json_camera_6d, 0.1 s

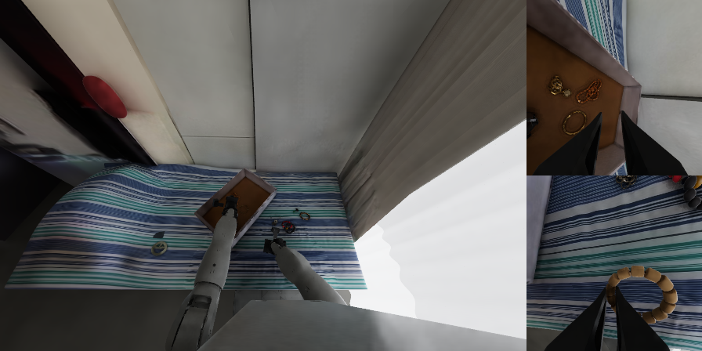R 41 425 919, -16 41 90, 97 23 7, 13. L -202 148 986, -15 -30 94, 24 -94 -26, 29. Base. Camera 1052, 0 -59 -81
{"right": {"position": [0.041, 0.425, 0.919], "rotation": [0.173, -0.884, 0.434, 0.971, 0.227, 0.075], "gripper": 0.013}, "left": {"position": [-0.202, 0.148, 0.986], "rotation": [-0.959, -0.185, -0.216, 0.239, -0.936, -0.257], "gripper": 0.029}, "base": [0.000, 0.000, 0.000]}

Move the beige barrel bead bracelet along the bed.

{"right": {"position": [0.031, 0.446, 0.905], "rotation": [0.177, -0.873, 0.455, 0.962, 0.250, 0.106], "gripper": 0.006}, "left": {"position": [-0.202, 0.148, 0.986], "rotation": [-0.959, -0.184, -0.216, 0.238, -0.937, -0.257], "gripper": 0.031}, "base": [0.000, 0.000, 0.000]}
